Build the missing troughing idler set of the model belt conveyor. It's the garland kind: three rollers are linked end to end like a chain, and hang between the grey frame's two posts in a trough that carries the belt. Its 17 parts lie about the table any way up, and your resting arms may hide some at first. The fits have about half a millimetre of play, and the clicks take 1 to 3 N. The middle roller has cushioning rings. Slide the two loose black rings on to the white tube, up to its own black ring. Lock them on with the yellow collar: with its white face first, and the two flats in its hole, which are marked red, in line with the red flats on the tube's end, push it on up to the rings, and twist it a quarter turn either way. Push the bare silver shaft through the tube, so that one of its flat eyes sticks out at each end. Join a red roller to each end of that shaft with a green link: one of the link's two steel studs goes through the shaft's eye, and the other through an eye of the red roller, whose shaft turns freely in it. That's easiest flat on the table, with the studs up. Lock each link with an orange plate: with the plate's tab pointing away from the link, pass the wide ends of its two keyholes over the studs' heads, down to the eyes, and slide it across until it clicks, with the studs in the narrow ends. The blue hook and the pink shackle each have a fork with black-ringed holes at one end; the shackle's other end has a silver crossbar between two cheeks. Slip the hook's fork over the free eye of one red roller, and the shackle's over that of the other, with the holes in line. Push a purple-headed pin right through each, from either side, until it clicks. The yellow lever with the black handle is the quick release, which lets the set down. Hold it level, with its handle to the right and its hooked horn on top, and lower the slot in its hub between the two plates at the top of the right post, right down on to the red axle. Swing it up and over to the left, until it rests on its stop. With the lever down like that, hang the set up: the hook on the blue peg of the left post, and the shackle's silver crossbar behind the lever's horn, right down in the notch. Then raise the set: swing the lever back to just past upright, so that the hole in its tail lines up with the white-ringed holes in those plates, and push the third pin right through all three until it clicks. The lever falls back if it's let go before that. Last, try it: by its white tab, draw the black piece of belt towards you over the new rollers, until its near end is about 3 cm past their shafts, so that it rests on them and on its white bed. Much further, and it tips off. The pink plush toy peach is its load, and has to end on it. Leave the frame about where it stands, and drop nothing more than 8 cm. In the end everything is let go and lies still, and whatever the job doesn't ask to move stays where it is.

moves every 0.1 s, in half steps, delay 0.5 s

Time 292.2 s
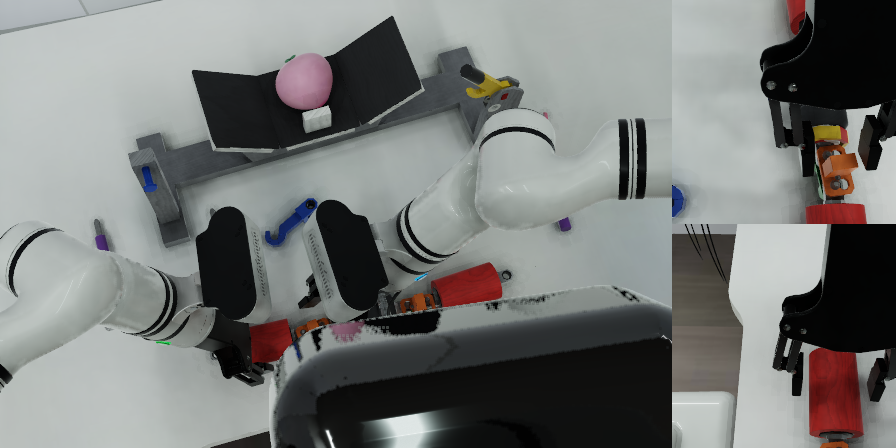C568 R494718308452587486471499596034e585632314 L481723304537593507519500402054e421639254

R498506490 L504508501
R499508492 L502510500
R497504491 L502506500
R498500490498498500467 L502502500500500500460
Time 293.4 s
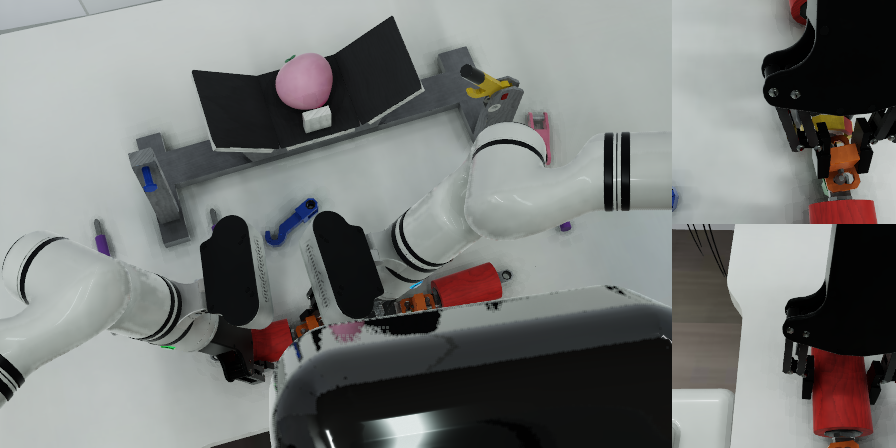C568 R494723308452587486471499596019e584634312 L481727304537593507519500402042e423640254

R499498494
R497498493
R497498493
R499498494
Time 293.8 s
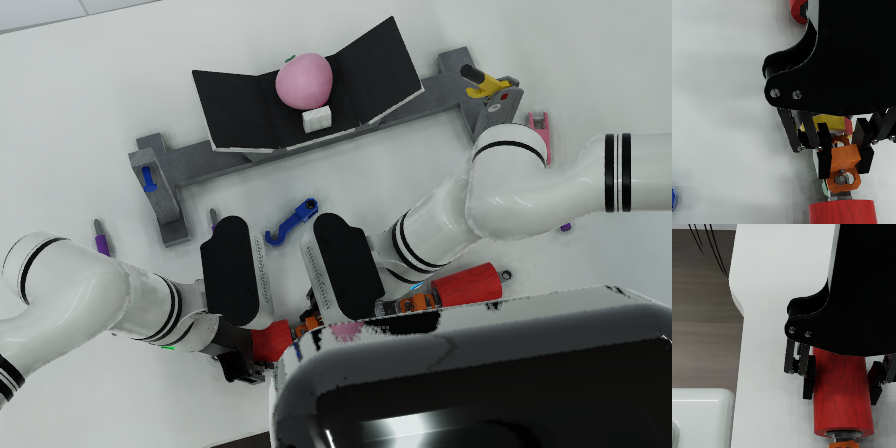C568 R494723307452587486470499595019e584634312 L481727304537593507518500402042e423640254

R499498494
R499498494
R499498494
R497498493
R497498493
R499498496
R499498496
R497498493
R497498495
R499498496
R499498496
R497498495
R497498495
R499498496
R499498496
R499498496
R497498495
R497498495
R499498496 L498500500
R499498496 L494500499
R499498496 L492498501
L490498502
L489500508500496502490
L488500512
L488500512502496502490
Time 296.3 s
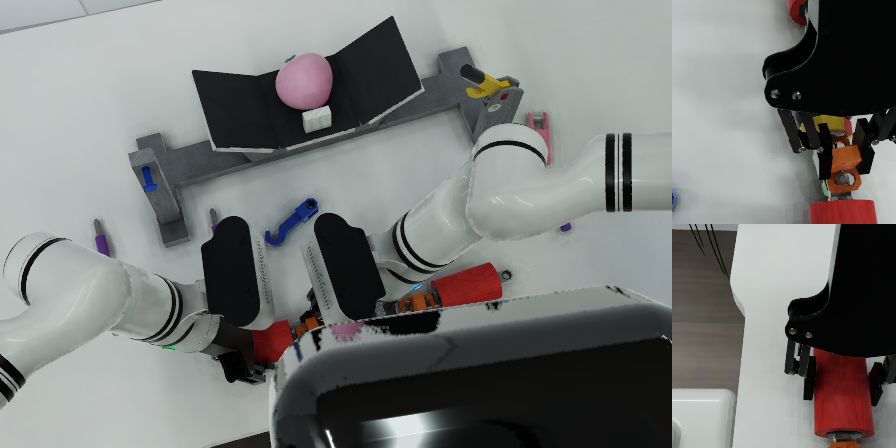C568 R494723307452587486470499595018e584634312 L481727303537593507518500402042e423640254

L488500514502494500490
L487500518502494500490
L487500520502494502490
L487500518
